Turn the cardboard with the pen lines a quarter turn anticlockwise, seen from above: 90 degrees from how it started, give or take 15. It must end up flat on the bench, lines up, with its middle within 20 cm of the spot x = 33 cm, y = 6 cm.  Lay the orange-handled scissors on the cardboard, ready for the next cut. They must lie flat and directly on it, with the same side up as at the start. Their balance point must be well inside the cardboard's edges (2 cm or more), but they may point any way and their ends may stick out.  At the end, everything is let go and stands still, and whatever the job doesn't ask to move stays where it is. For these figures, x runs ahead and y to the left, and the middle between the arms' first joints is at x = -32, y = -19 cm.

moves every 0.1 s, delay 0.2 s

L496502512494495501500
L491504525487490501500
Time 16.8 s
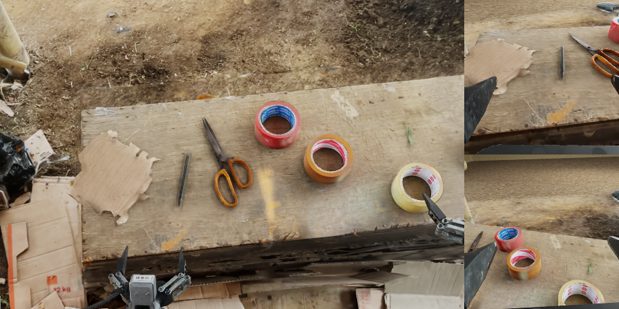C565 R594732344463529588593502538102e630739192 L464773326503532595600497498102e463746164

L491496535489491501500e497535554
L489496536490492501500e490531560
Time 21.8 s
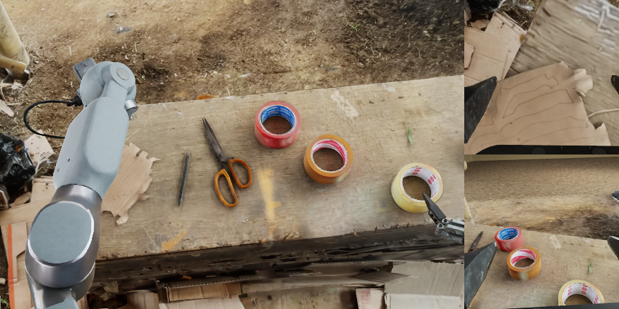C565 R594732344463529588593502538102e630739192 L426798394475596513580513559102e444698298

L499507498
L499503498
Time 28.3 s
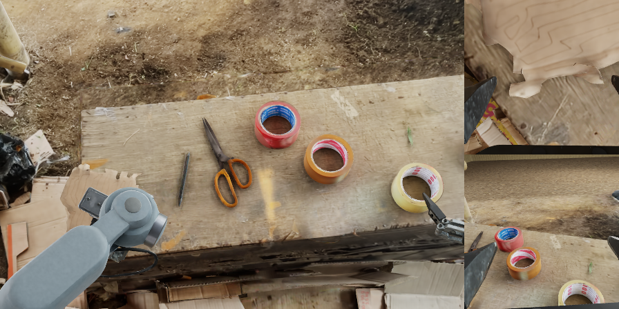C565 R594732344463529588593502538102e630739192 L449800341487597521542486590102e404704259

L497500527500489500500
L496501526500489501500
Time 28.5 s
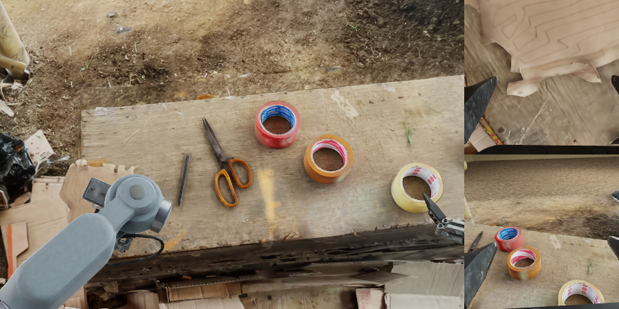C565 R594732344463529588593502538102e630739192 L450800346485597520535486592102e407706263

L496501524500490501500
L496501520500492500500
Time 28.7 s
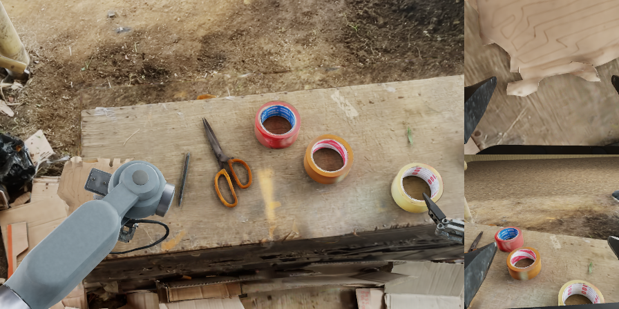C565 R594732344463529588593502538102e630739192 L450800350484597519530486594102e409708266

L497496510500496500500e506505505
L498491502e500502499
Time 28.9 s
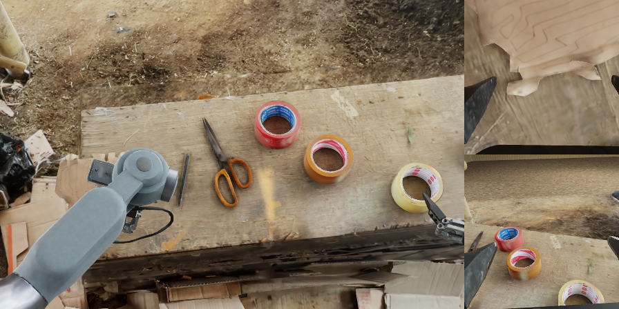C565 R594732344463529588593502538102e630739192 L449800355483597518523486596102e413708270

L493488492498505504500
L485486488496510509500
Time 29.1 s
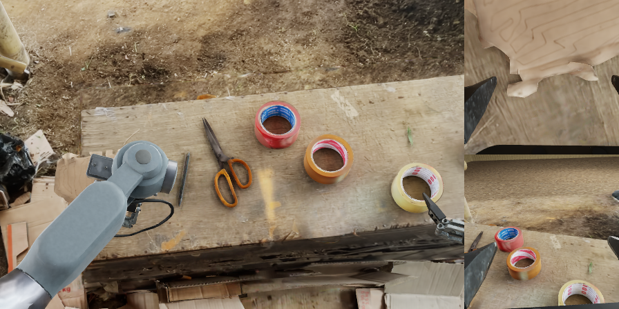C565 R594732344463529588593502538102e630739192 L449799357482597517519486597102e414709271

L483489490496513510500
L485493494497515508500
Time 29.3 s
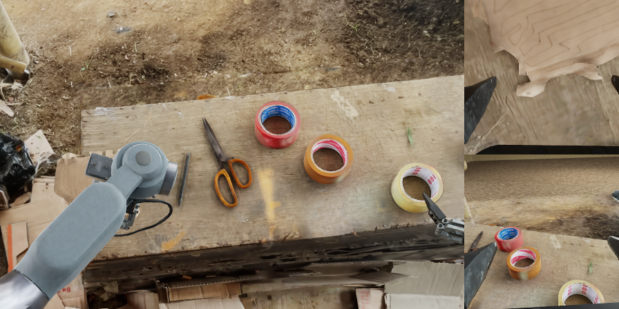C565 R594732344463529588593502538102e630739192 L446796355479596516525489596102e413708271

L482496495498516506500
L481497498499516505500e488483492
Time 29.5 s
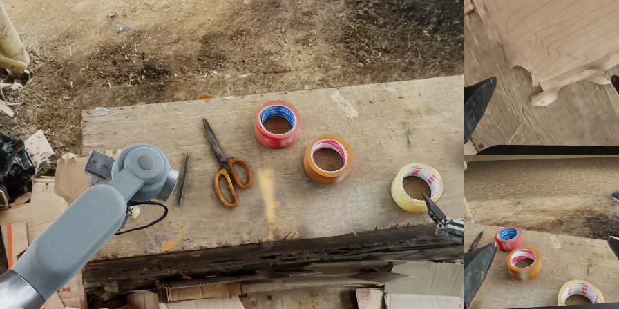C565 R594732344463529588593502538102e630739192 L444795353475596516532493594102e412706270

L479499500499516503500e487482489
L478501501500517501500
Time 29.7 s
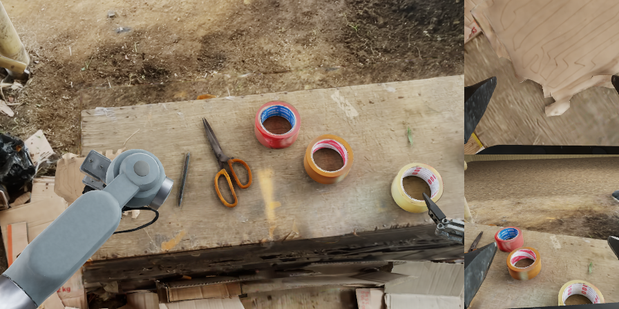C565 R594732344463529588593502538102e630739192 L439794352473595518546497589102e409703268

L477503501501513498500
L480504501500510496500
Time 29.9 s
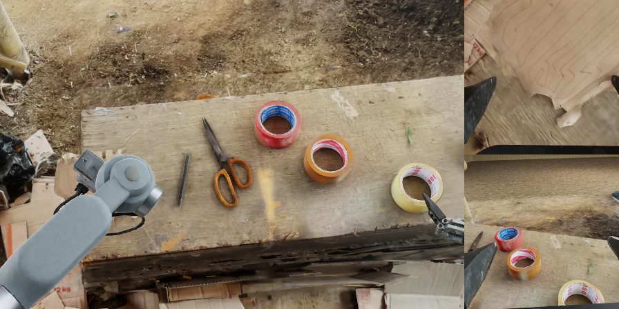C565 R594732344463529588593502538102e630739192 L435794352474594521557498582102e406700265

L483504502500508496500
L487502501500504497500
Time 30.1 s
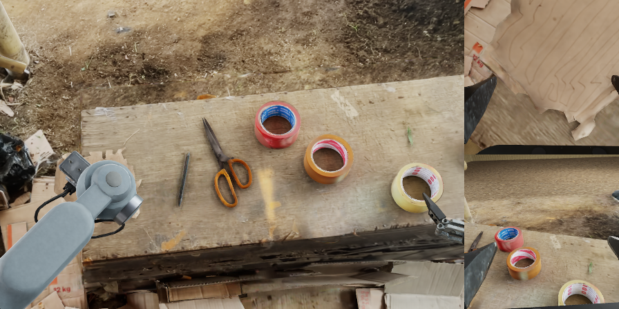C565 R594732344463529588593502538102e630739192 L431795352478595524565496576102e403699261

L490502501500502497500
L492503502500502496500
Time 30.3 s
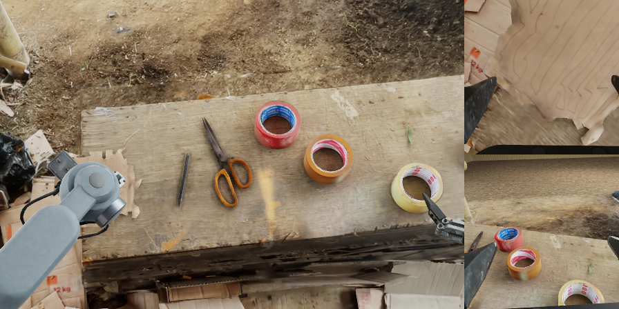C565 R594732344463529588593502538102e630739192 L428796353483595525568494573102e402698258

L489503501499501496500
L489503501499501496500
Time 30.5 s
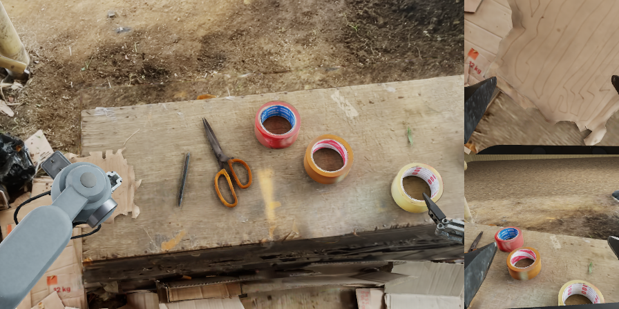C565 R594732344463529588593502538102e630739192 L428796353485596525570492571102e401698257

L490502502500502496500e497505492
L490502501500501496500e498506492
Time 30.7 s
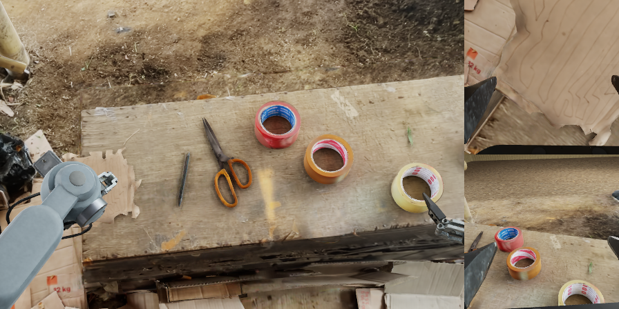C565 R594732344463529588593502538102e630739192 L426797353489596525570490570102e400697255

L491503501500501497500
L494501501
